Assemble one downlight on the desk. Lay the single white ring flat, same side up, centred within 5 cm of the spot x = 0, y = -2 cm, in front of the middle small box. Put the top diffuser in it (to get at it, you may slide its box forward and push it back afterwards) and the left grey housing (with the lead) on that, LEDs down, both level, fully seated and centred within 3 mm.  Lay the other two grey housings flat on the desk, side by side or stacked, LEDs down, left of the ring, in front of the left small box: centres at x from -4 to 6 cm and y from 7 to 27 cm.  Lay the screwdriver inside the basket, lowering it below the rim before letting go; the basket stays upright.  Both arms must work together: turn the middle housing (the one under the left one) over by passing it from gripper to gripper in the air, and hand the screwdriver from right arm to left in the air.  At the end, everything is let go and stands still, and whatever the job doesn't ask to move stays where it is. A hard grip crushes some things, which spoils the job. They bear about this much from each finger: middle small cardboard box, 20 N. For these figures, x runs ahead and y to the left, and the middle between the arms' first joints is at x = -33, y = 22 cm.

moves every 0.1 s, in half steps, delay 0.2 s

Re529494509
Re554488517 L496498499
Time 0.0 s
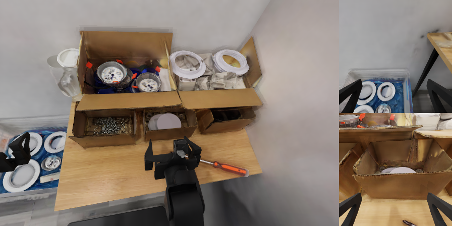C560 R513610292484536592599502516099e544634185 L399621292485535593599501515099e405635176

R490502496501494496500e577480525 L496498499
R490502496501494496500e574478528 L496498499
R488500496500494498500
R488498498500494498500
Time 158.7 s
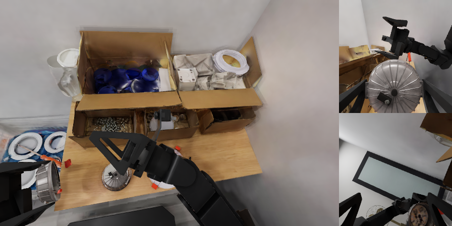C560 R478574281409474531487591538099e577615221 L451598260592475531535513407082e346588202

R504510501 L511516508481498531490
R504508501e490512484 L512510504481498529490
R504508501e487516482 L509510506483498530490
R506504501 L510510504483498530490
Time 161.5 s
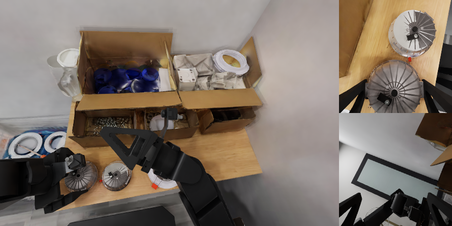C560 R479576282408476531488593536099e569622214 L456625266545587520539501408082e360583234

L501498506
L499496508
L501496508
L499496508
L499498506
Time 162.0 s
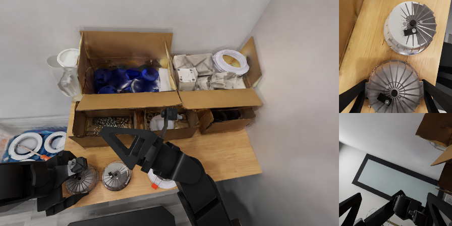C560 R479576282409474532487592536099e567623214 L457627265545587518539499408082e360585233

L499498504
L499498504
L499496504
L501496504
L499496504
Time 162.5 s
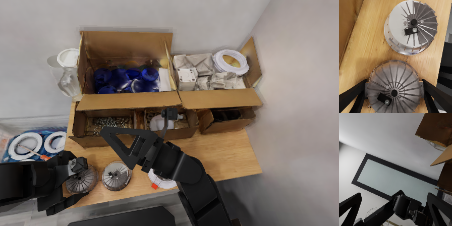C560 R479576282409475532487592536099e567623214 L456628265545588518539499408082e360585233

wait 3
L500502502
L500506500
L500506500
hold
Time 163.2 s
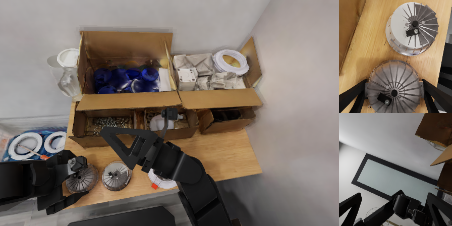C560 R479576282409475532487592536099e567623214 L456627266545587519540500408082e360585233

L500500500500500500514
L500502500500500500514
L500500500500500500513
hold
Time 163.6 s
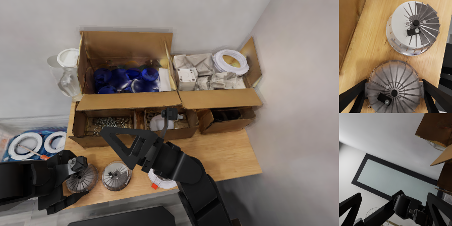C560 R479576282409475532487592536099e567623214 L456628266545587519540500408091e360585232

hold
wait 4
L500472498
L500442498
L496410497
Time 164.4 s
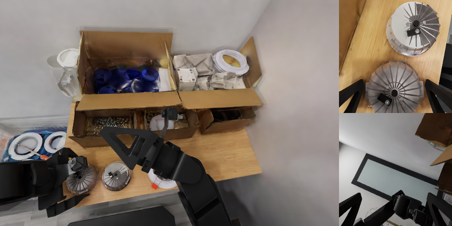C560 R479576282409475532487592536099e567623214 L456628265543588518541499409094e360584233

L490390500509504497500
L472386487509502497500
L453386476508500499500
L462424486508500499500
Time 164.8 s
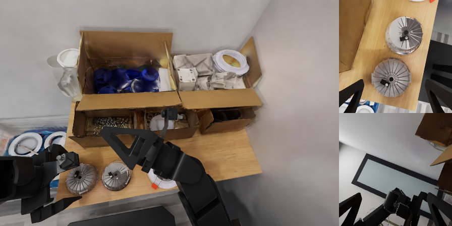C560 R479576282409475532487592536099e567623214 L455612263545588516539497408094e357579233

L486462498508502499500e483466493
L500490498e495482503
L498494500
L497500495
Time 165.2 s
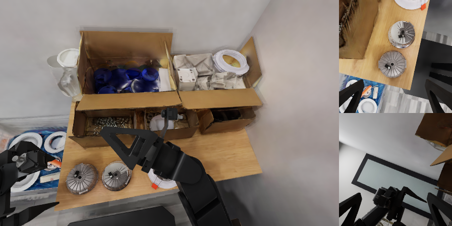C560 R479576282409475532487592536099e567623214 L450602262545587520540500408094e353573231

L497502493
L499502496
L499504496
L499504496
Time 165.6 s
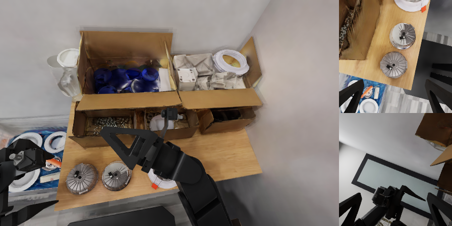C560 R479576282409475532487592536099e567623214 L450602262545587520540500408094e353572232

hold
hold
hold
hold
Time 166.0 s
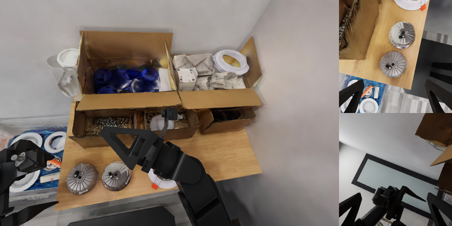C560 R479576282409475532487592536099e567623214 L450602262545587519539500408094e353571232

hold
hold
hold
hold
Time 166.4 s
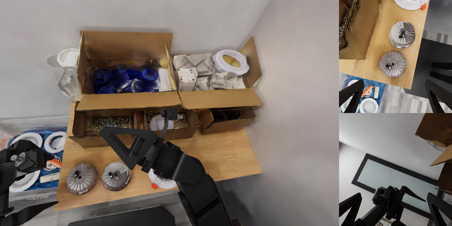C560 R479576282409475532487592536099e567623214 L450602261545587519539500408094e353571232

hold
hold
hold
hold
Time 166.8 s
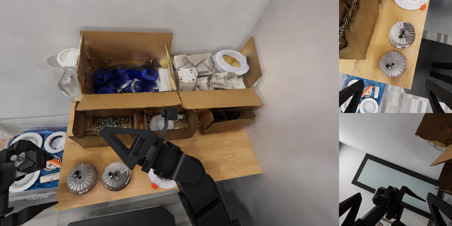C560 R479576282409475532487592536099e567623214 L450602261545587519539500408094e353571232

hold
hold
hold
